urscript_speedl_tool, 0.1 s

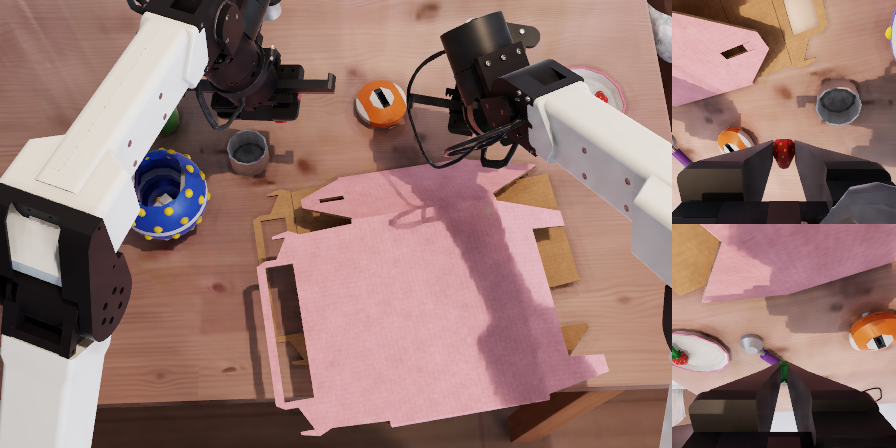R 170 802 477, 7 86 50, -98 -2 17, 6. L -61 778 461, 27 95 14, -95 25 17, 18. Camera 885, 0 92 39, 100 0 0

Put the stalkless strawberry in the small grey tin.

speedl(in_tool([-0.068, -0.107, 0.071, 0.24, 0.21, 0.42]), a=5) # right
rq_move(255) # right
speedl(in_tool([0.027, 0.054, 0.036, -0.42, 0.07, 0.02]), a=5) # left
rq_move(222) # left
